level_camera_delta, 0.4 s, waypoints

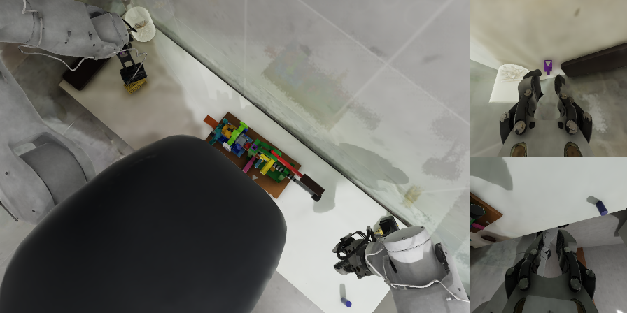R 256 860 -91, -26 96 -7, 41 4 -91, 25. L -356 948 519, -18 91 37, -91 -2 -40, 24. Camera 994, 0 98 18, 100 0 0

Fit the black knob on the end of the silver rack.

R532529435496559526501 L500500500500500500501
